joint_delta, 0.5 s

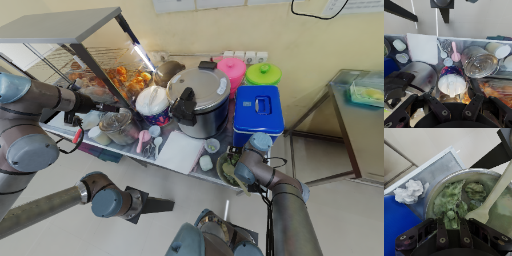R joints 73 -93 136 -131 -85 -70, 384 -263 63, 0 10 -100, -81 59 6, 31. L joints 73 -127 112 -103 -81 -16, 372 378 432, 50 2 -87, -3 100 0, 88. Camera 122 -164 847, 47 27 -84, 29 -95 -14

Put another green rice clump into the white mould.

R501509502497502501491
